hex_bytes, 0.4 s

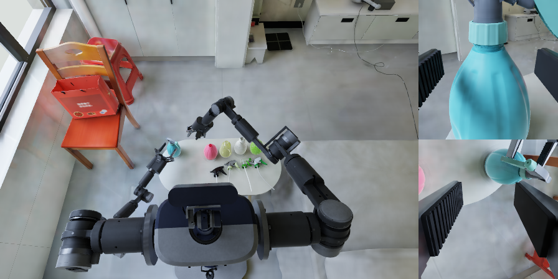R -112 1229 653, -40 92 6, -91 -40 12, 44. L -261 1378 664, 48 8 87, 87 0 -49, 73. Camera 1497, -1 89 46, 100 1 0

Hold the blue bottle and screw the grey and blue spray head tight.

80080080080080080060C6B67F59248A57DD7E4000
